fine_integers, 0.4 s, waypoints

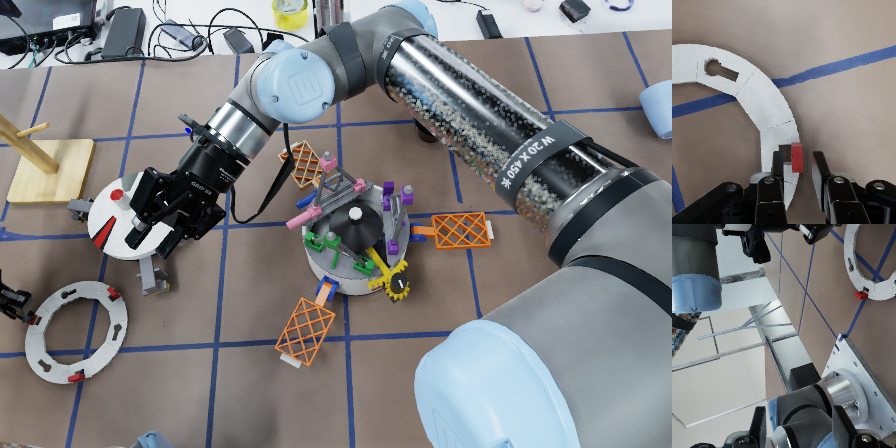R 402 258 270, -70 65 -30, 7 -35 -93, 50. L 377 592 45, -20 5 -98, 25 97 0, 24. Camera 171 -8 803, 42 2 -91, -4 -100 -4
40180,25803,27038,-18432,-5783,6988,4951,37688,59222,4537,-3643,-29093,-335,2367

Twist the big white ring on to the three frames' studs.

40192,25787,27026,-18421,-5771,6993,5003,37198,59355,2342,-3377,-29114,-302,2362
